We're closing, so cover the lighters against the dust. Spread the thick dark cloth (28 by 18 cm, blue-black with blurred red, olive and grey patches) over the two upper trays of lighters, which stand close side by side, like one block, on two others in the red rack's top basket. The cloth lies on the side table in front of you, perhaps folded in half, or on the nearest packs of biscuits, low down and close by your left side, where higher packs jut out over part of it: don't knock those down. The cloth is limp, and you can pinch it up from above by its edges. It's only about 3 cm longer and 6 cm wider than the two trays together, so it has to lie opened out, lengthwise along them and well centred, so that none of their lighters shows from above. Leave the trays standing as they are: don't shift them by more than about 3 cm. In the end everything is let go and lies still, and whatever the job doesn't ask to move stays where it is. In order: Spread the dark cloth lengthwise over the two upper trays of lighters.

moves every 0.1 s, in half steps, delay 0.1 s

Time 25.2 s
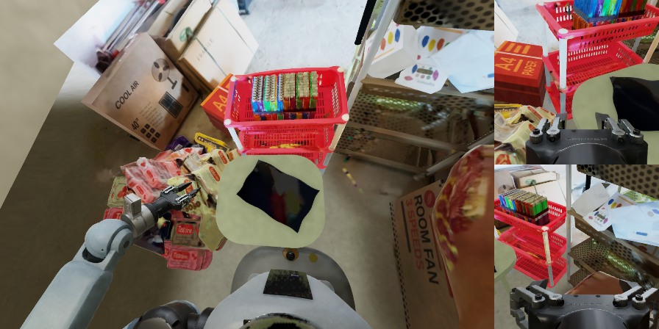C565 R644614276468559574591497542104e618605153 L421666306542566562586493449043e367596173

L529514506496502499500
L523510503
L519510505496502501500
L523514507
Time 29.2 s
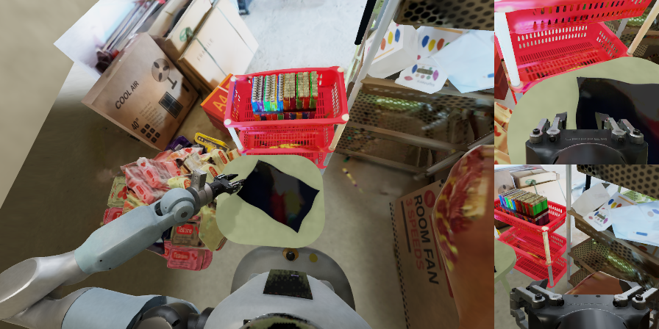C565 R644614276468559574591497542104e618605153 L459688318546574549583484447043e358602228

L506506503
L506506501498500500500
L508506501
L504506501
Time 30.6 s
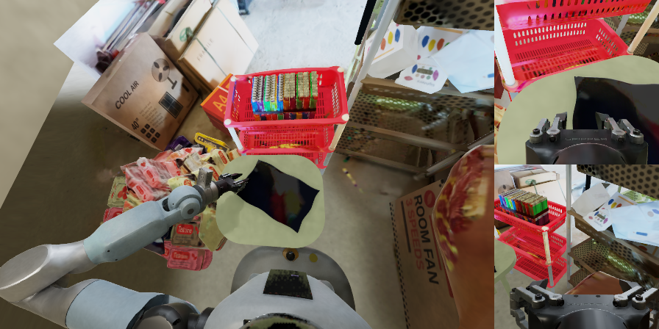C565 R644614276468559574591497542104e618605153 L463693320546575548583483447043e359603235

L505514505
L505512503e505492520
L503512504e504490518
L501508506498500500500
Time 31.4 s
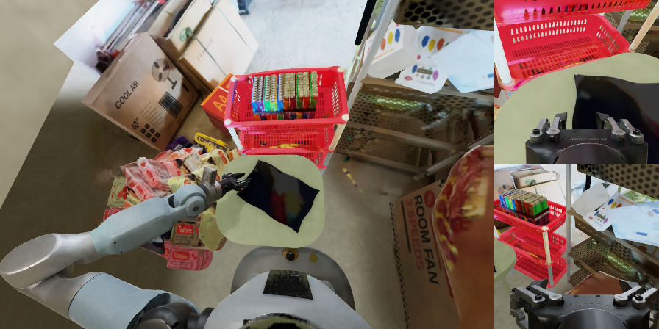C565 R644614276468559574591497542104e618605153 L464697321546575547583482447043e360602241

L500510502
L500510502
L503510504
L502510502
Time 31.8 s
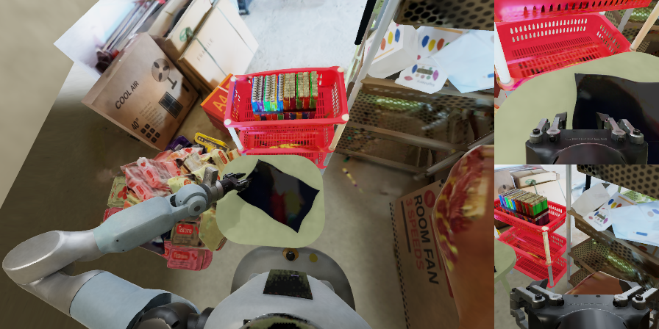C565 R644614276468559574591497542104e618605153 L465698322546575547583482447043e361603242

L500512500
L498510498
L498508498500502502460
L497508496498502502460
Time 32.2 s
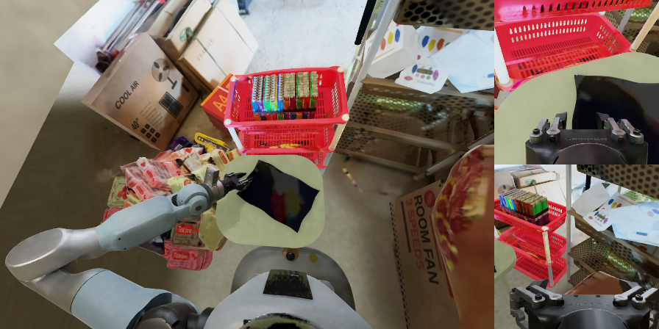C565 R644614276468559574591497542104e618605153 L466699323547574547583482446038e361603243

L492508499498498502468
L495510493498500502485
L499510490496502501492
L501508490496500501492
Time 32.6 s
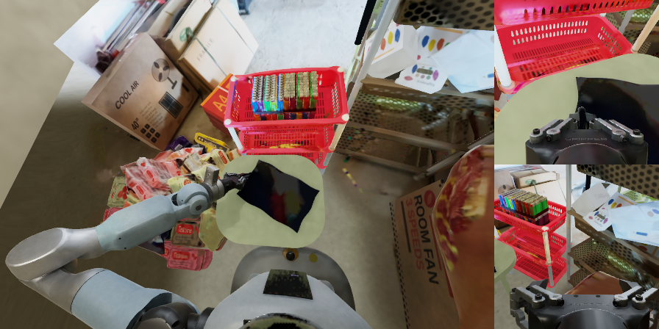C565 R644614276468559574591497542104e618605153 L465699324546574548583483447010e361603244

L499508490498500500492
L501506492
L501506492e501494506
L501506492
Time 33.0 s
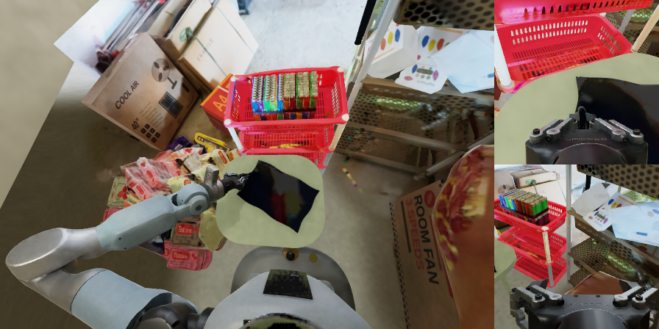C565 R644614276468559574591497542104e618605153 L465699324546574548583483447010e361603244

L499506492
L501506492
L501506492
L501506492
L501506492
L501506494
L501506494
L501504492
L501504492
L501504494
L501498492496500499492
L503492492493500495492
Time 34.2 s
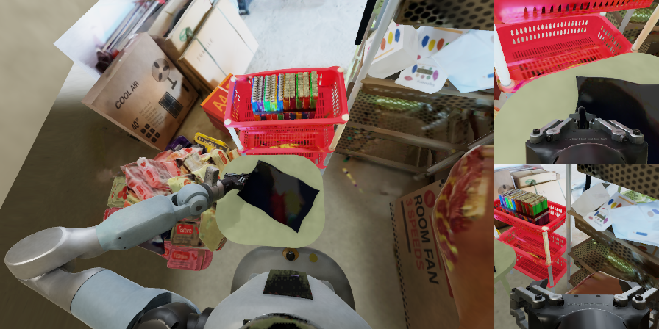C565 R644614276468559574591497542104e618605153 L465699323546574548583483447010e361602244

L507482491493502491492
L508472497494502489492
L505470505497500492492
L504464514499498492492
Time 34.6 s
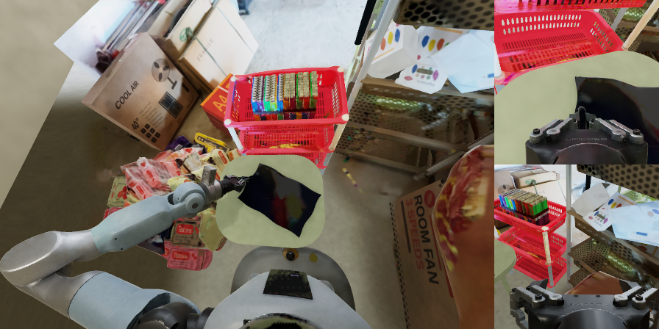C565 R644614276468559574591497542104e618605153 L466697320551575542581474447010e361601241

L506460511498498488492
L506458511498498486492
L506462511499498490492
L506462513499498490492
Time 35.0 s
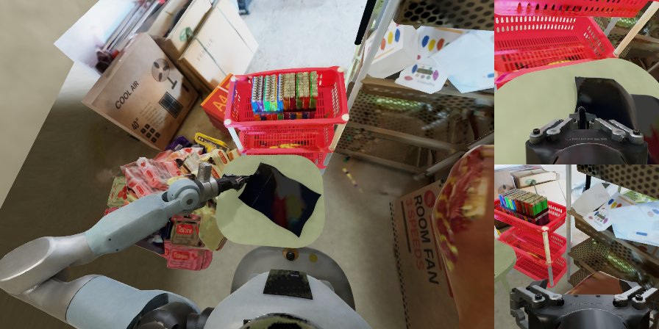C565 R644614276468559574591497542104e618605153 L468692319556573538579466450010e360601238

L508458511498500488492
L504458514498500488492
L506458513498498488492
L506458513498498488492
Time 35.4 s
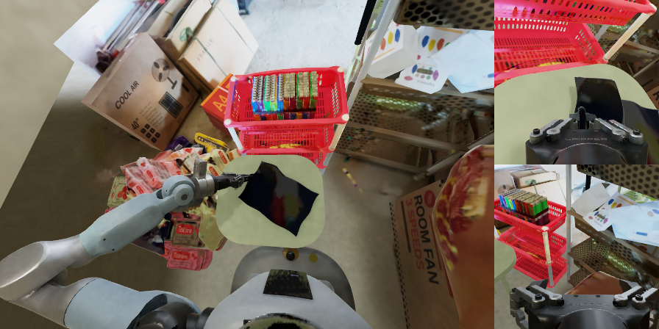C565 R644614276468559574591497542104e618605153 L469687318562570535576457451010e359600236

L504470514501498494492
L504470516501498494492
L510464511499498490492
L510460513501498490492
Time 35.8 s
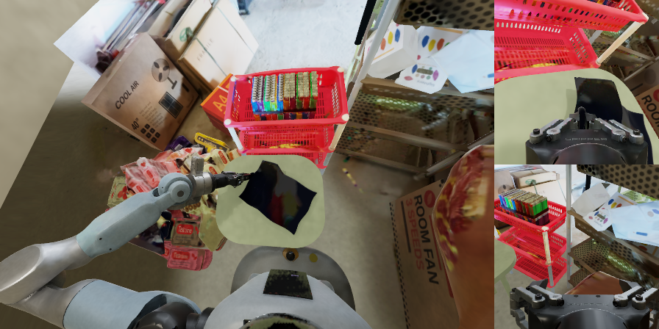C565 R644614276468559574591497542104e618605153 L471682317566568532573451453010e359600235

L510460511501498490492
L509460509499498490492
L510460511499498490492
L506470511501498494492
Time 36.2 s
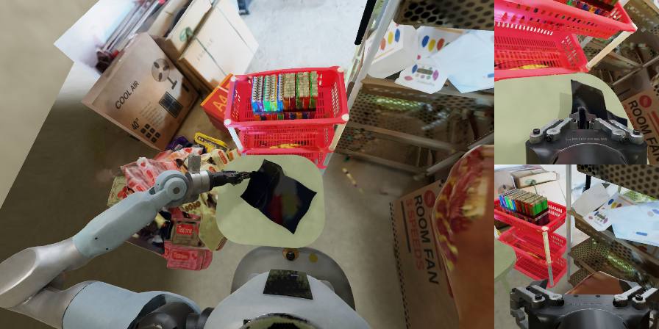C565 R644614276468559574591497542104e618605153 L473676317571564530570444456010e359600233

L508472511501498494492
L512468511499496492492
L516462510501496492492
L515462508501498492492
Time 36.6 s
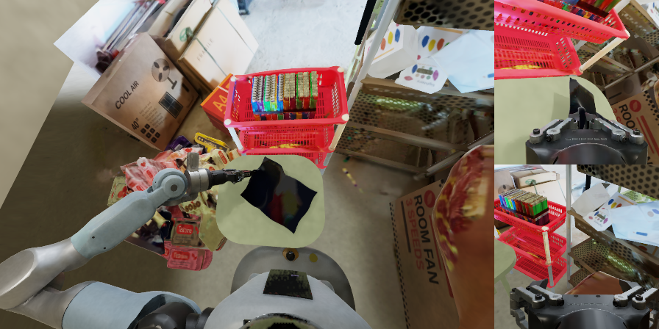C565 R644614276468559574591497542104e618605153 L475672317573561529568439459010e358600233

L515462508501498492492
L514462510501498492492
L513466508501498492492
L515466508501498492492
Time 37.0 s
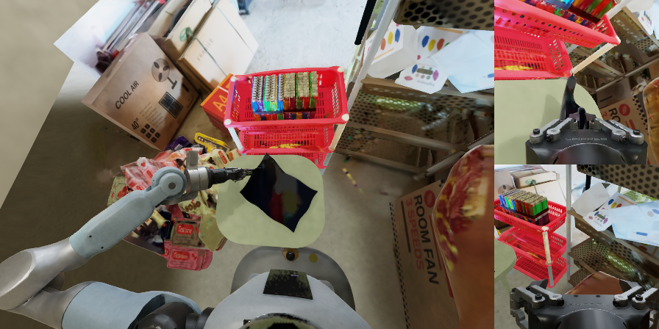C565 R644614276468559574591497542104e618605153 L478667316576558528564434461009e358600233

L517464508501498494492
L517462510501496494492
L519464507501498492492
L519464507501498492492e501486508
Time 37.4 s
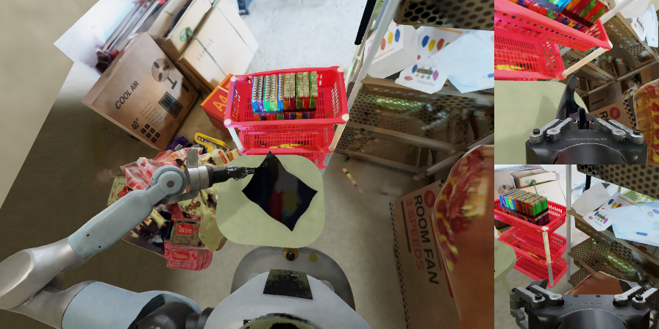C565 R644614276468559574591497542104e618605153 L481663315579555527562430464009e359599234

L519462507501496494492e501486508
L519462507501496494492
L515472506501498494492
L513474508503498495492
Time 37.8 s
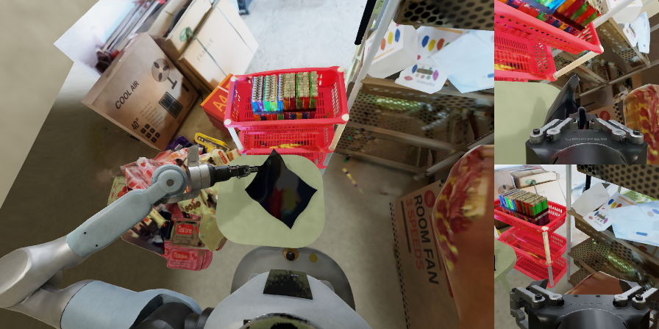C565 R644614276468559574591497542104e618605153 L485658315581552527559426467009e359598235

L517468510503496494492
L521464507501496494492
L521464507501498494492
L521464507503498494492
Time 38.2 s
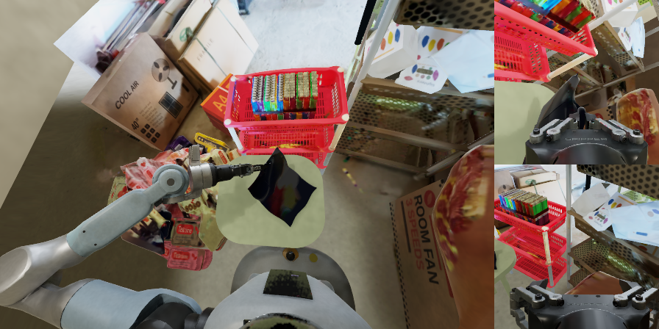C565 R644614276468559574591497542104e618605153 L488654314582550527556423470009e359597236

L519464507503496494492
L521466505501496494492
L521464507501496494492
L513474508
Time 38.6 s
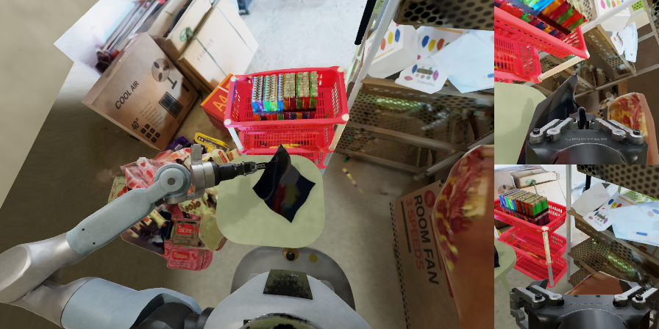C565 R644614276468559574591497542104e618605153 L492649314584547528553420472009e360597237

L513474508
L517470508501498496492
L521462507501496494492
L519464507503496494492
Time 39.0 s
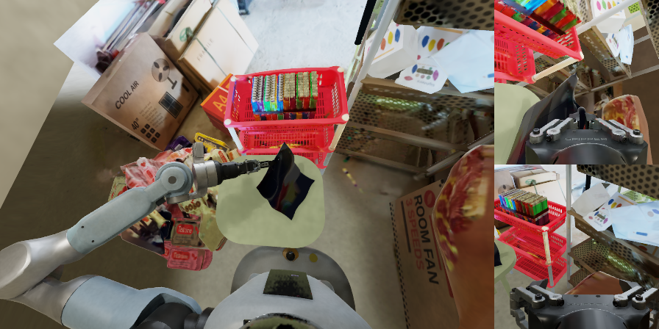C565 R644614276468559574591497542104e618605153 L495646314585545528552418474009e360596239

L521464505503498494492
L521466507501496494492
L521464507501496496492
L521464505501496496492
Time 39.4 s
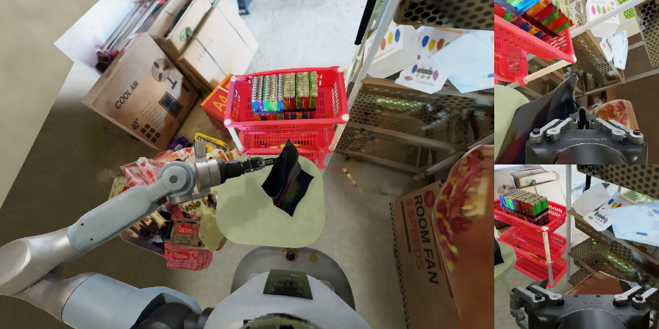C565 R644614276468559574591497542104e618605153 L499642314586542529549416477009e361595241

L513472506503498495492
L513474506503498495492
L516468510503496495492
L519464509503496495492
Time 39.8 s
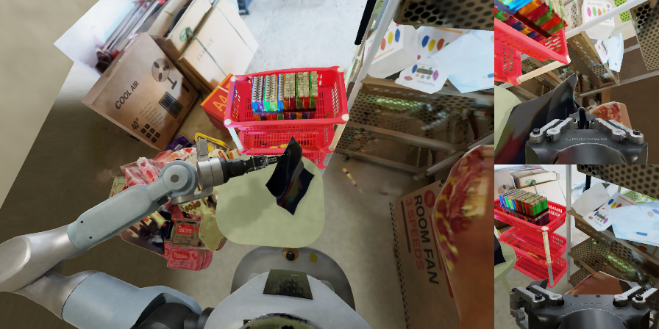C565 R644614276468559574591497542104e618605153 L502638314587540530547415479009e361594243

L519464507501496496492
L519464507501496496492
L519462509503496495492
L519462509503496495492
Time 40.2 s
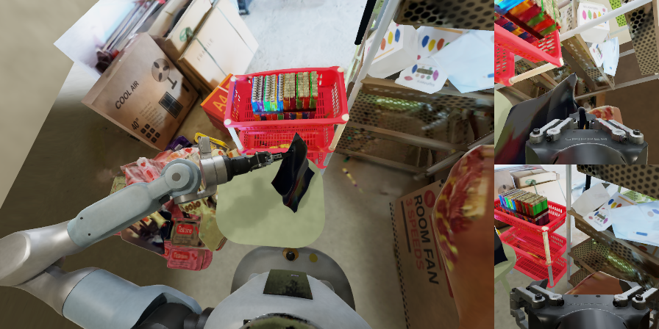C565 R644614276468559574591497542104e618605153 L506633314587539531545413481009e363593246

L517464508503496494492
L517464510503496495492
L517464510501496496492
L518462512503496495492
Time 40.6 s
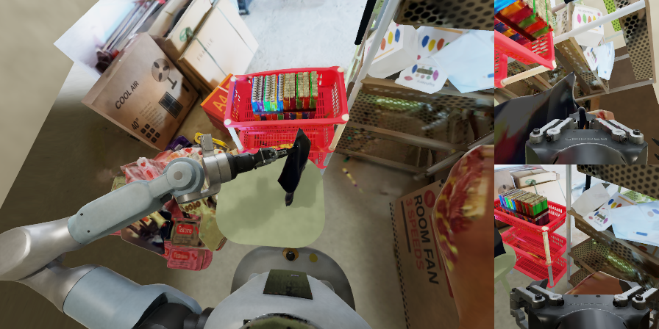C565 R644614276468559574591497542104e618605153 L510629315587536532543411483009e364592249

L516462512503496495492
L516462512
L518462512501496496492
L518462512501494494492e511580523
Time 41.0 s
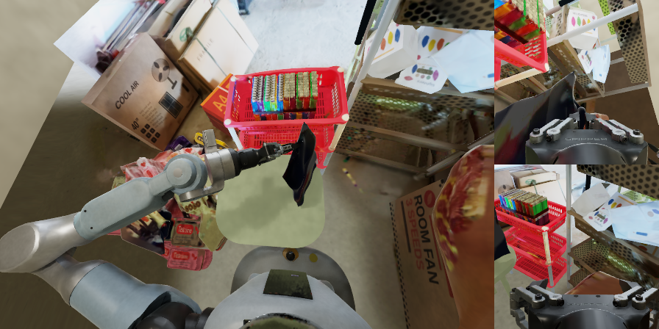C565 R644614276468559574591497542104e618605153 L513624316587536534543411484009e365597252

L516462512501494492492
L514464510501496494492
L514464512501496496492
L512460516501494496492
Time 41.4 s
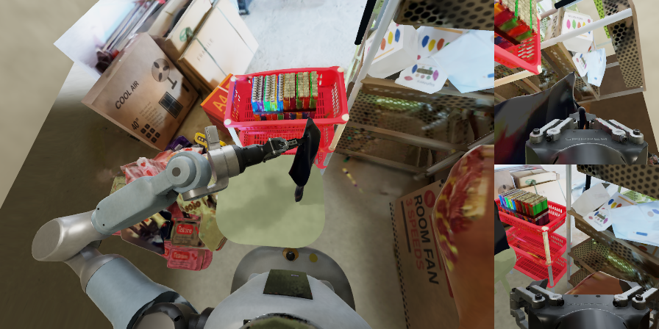C565 R644614276468559574591497542104e618605153 L516619317587534535541410485009e368610257

L513460518501494496492
L512460516501494494492
L510462517501494496492
L510462517501494496492
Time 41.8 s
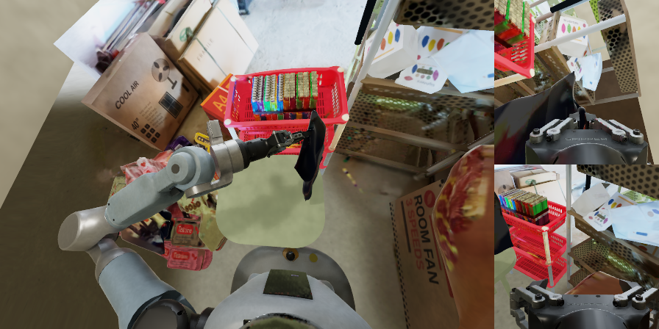C565 R644614276468559574591497542104e618605153 L519614319587533537540409487009e373618263

L512460516501494496492
L510464517501494496492
L511462519503494495492
L509462521504494497492
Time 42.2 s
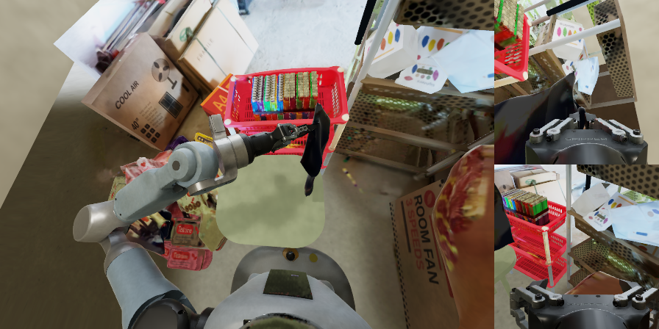C565 R644614276468559574591497542104e618605153 L522609321586532539539408489009e378621268

L509460519504494497492
L509460519502494498492
L509462519502494498492
L509458519501494496492
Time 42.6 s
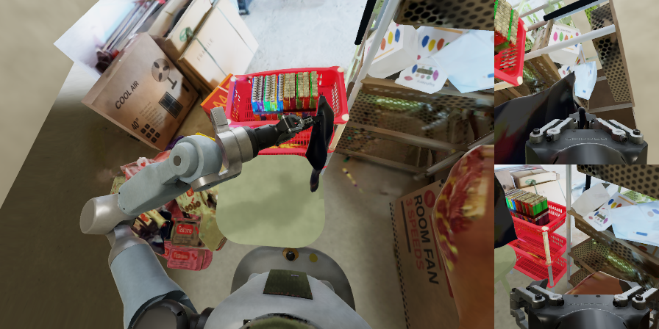C565 R644614276468559574591497542104e618605153 L525605323585532541539408490009e381621273

L507460519501494496492
L504466516503494495492
L504468516504494497492
L508466517502494500492
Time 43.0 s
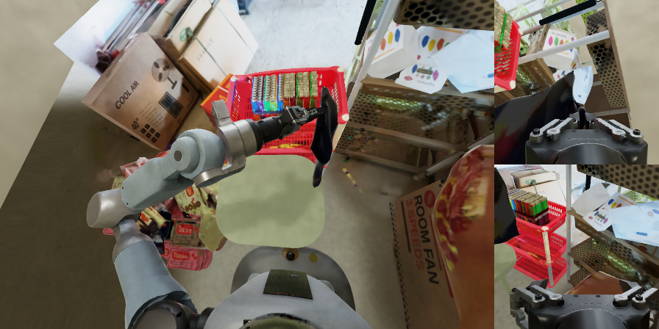C565 R644614276468559574591497542104e618605153 L527600326585530544538408491009e385620277

L511462521502494498492
L509462521502494498492
L507464519502494498492e512474516
L509462519504494497492e512472516
